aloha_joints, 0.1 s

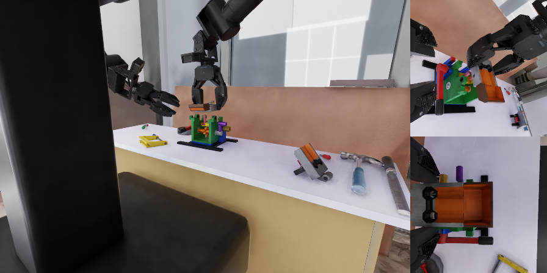R joints -81 -14 125 -96 22 0 59, 311 -12 130, 1 -8 -100, -6 100 -8, 65. L joints -36 62 -107 -96 6 -20 26, 263 122 131, 53 -72 -45, -83 -32 -46, 40. Camera -368 -459 231, 80 55 -25, 57 -82 0
[-0.630, 1.090, -1.866, -1.676, 0.112, -0.349, 0.450, 0.49, -1.418, -0.240, 2.175, -1.668, 0.380, 0.001, 1.032, 0.79]

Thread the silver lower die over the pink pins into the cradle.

[-0.630, 1.090, -1.866, -1.676, 0.112, -0.349, 0.450, 0.50, -1.413, -0.240, 2.169, -1.667, 0.381, -0.001, 1.032, 0.30]
